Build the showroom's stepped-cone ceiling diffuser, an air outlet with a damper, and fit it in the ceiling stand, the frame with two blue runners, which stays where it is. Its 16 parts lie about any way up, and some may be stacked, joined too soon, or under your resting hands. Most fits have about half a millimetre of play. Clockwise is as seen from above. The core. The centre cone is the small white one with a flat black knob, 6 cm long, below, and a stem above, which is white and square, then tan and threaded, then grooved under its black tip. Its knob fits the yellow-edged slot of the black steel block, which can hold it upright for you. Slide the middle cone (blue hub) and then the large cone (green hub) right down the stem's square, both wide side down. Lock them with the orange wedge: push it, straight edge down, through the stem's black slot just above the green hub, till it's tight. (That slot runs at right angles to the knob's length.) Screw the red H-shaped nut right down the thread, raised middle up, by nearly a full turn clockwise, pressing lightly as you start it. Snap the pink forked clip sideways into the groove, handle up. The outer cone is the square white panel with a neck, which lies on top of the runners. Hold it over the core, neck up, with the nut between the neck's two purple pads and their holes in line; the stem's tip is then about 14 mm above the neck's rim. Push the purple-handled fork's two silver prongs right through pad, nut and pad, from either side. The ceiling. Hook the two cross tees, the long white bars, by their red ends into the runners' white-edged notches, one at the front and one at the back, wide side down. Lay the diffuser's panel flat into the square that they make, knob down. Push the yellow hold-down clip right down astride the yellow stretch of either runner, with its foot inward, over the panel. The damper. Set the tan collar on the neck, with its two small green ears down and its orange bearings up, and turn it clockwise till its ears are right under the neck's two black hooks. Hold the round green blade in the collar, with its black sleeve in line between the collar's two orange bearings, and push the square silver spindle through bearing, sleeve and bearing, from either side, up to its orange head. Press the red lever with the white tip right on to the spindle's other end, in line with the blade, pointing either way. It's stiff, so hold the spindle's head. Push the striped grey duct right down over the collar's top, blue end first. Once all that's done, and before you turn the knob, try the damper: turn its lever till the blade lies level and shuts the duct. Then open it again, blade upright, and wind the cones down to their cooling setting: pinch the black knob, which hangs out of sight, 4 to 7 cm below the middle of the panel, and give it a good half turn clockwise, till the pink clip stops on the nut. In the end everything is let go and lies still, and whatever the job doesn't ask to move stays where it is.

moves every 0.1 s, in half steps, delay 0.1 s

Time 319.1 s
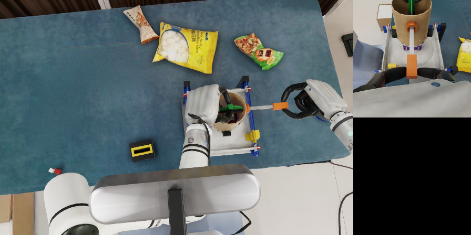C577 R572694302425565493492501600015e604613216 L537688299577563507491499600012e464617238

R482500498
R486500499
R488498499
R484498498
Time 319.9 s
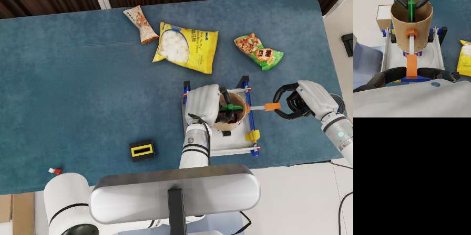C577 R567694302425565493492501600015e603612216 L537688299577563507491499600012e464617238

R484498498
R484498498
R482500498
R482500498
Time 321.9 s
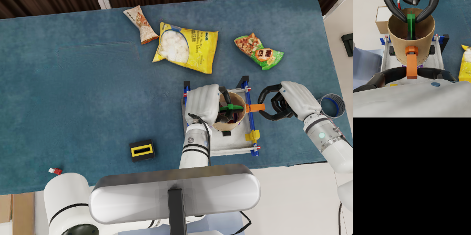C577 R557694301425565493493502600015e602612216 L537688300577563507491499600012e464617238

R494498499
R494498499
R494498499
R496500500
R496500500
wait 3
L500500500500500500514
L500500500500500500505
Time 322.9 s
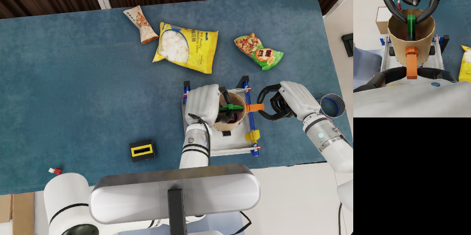C577 R557694301425565493492501600015e602612216 L537688300577563507491499600012e464617238

hold
hold
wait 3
L498498500500500500517
L496496500500500500517
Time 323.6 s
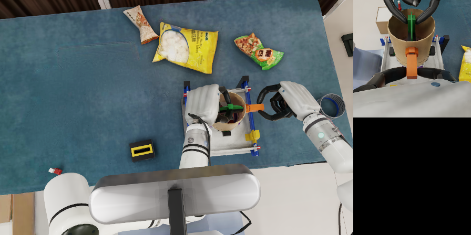C577 R556694301424565493492501600015e602612216 L537688299577563507491500600015e464617238

L496496502500500500509
L498494504
L500496504
L500496504
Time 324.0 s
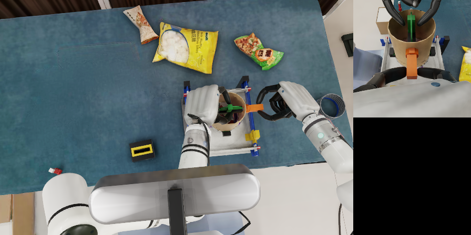C577 R556694301424565493492501600015e602612216 L536688299577563507491500600021e463617238

L500496504
L498496502
L498496502
L500496504
L500494504
L500494504
L498496504
L498496504
L500496504
L500494504
L500494504
L500496502
L500496502
L500496502
L500496502
L500496504
L500496502
L500496502
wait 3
L482474500
L464452498
L444452500502494498500
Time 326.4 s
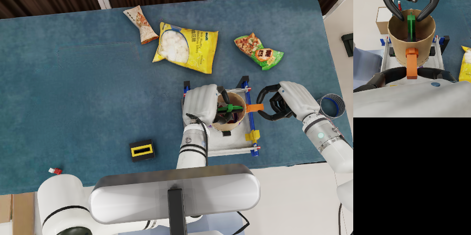C577 R556694301424565493492501600015e602612216 L533683299577563507492500600021e460615237

L434466496502490498500
L450484497500492500500
L450496497500492500510
L438510492500488500510
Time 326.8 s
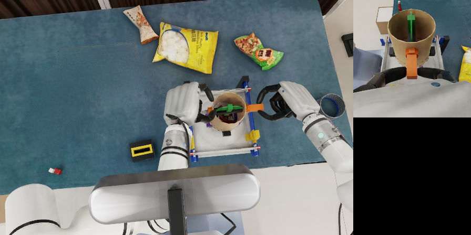C577 R556694301424565493492501600015e602612216 L522680298577563511486499599025e452610233

L427514491500484500507
L452508495500490502500
L452508495500492502500
L438512492500488500500
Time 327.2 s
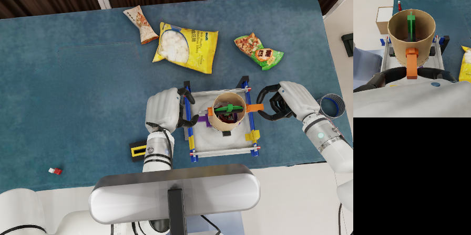C577 R556694301424565493492501600015e602612216 L511682296576563517479500598028e448609232

L425518491500484502500
L454510495502492502500
L456516502500490502500
L441522504500486500500
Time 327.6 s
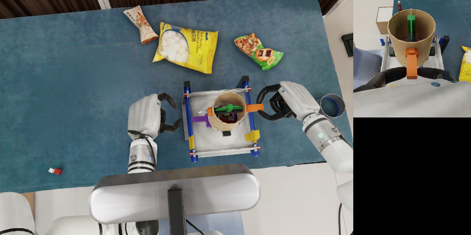C577 R556694301424565493492501600015e602612216 L501684295574563523471500596028e446609232

L429530503500482502500
L437536512500482502500
L444542521500484502500
L442546522498484502500
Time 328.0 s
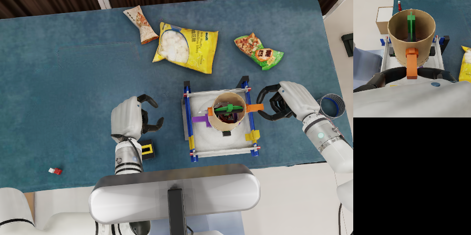C577 R556694301424565493492501600015e602612216 L488691297571563533459499591028e445611234

L463530512498490502500
L463526512500490502500e490524523
L450530519500488500500e485528527
L436542520498484500500
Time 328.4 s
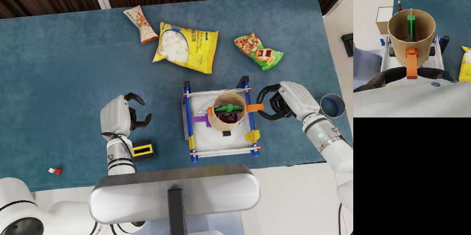C577 R556694301424565493492501600015e602612216 L479697301568563538451499587029e443616239

L461526510500490500500
L459524510500492502500
L446526513500492502500
L430534515498488502500
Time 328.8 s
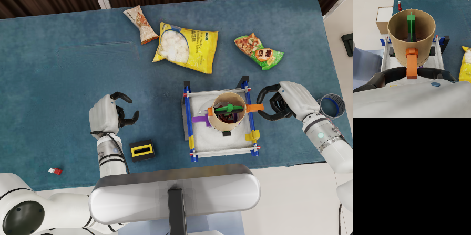C577 R556694301424565493492501600015e602612216 L469702304564563543445499583029e440619242

L459522508498494500500
L457520506498494500500
L445524507500492500500
L427530507500488500500
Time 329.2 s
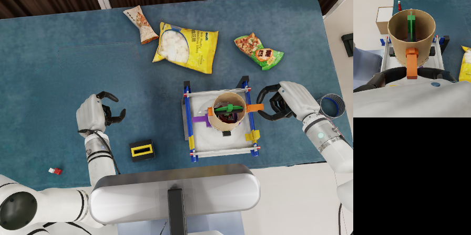C577 R556694301424565493492501600015e602612216 L459706306562563546440500580029e435622243

L456520502500494500500
L456520500498496502500
L444524498498494500500
L426528499500490500500
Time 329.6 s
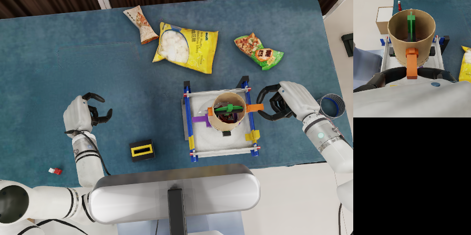C577 R556694301424565493492501600015e602612216 L448711306560563549437500578029e430625243

L456516498
L454518494498496502500e467514493
L443522490500496500500e457518490
L427526487500492500500
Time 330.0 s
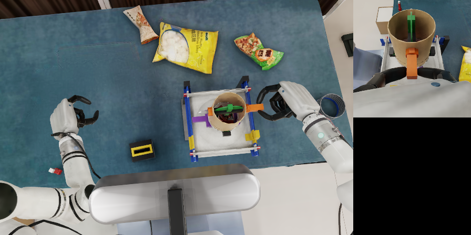C577 R556694301424565493492501600015e602612216 L435715305558563552434499575029e422629242

L457516490
L457516488498496500500
L445520483500494500500
L428526475500492500500
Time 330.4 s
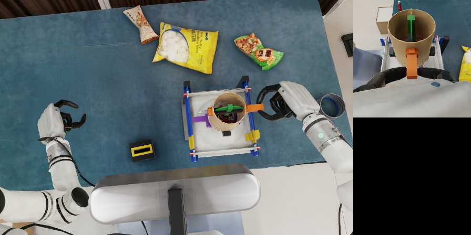C577 R556694301424565493492501600015e602612216 L427718303556563553431500573029e417631240

L457516484
L458516478498496502500
L451518471500496500500
L433526461498492500500
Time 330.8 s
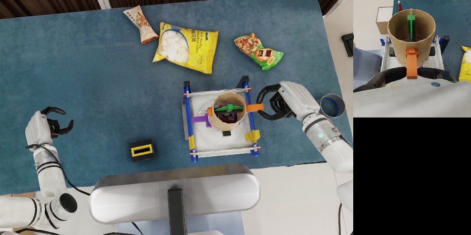C577 R556694301424565493492501600015e602612216 L417722298555563555429500571029e411634237

L458516476
L464516474500496502500
L458520462500496500500
L445530448498492500500e459528470
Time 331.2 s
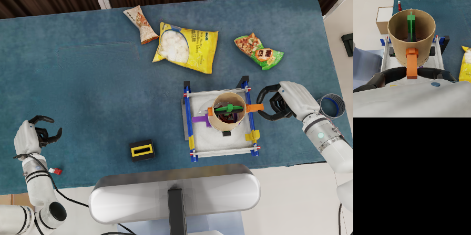C577 R556694301424565493492501600015e602612216 L408726292553563557427500568029e406637234

L467518469e472518477
L473518465
L470522453500496500500
L458532438498492502500
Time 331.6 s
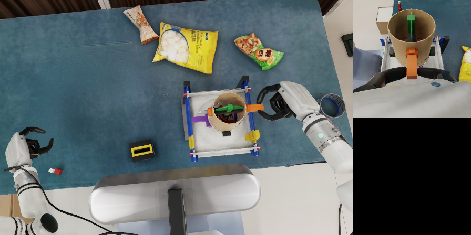C577 R556694301424565493492501600015e602612216 L401729284551564558425499566029e400641230

L477520464
L486522460500496500500
L485526448500494500500
L481538430496490500500
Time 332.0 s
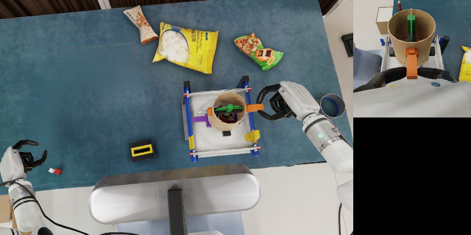C577 R556694301424565493492501600015e602612216 L396734275548564560422499563029e396648226

L492524459
L506528458500494498500
L513532449502494498500
L517546433498490498500
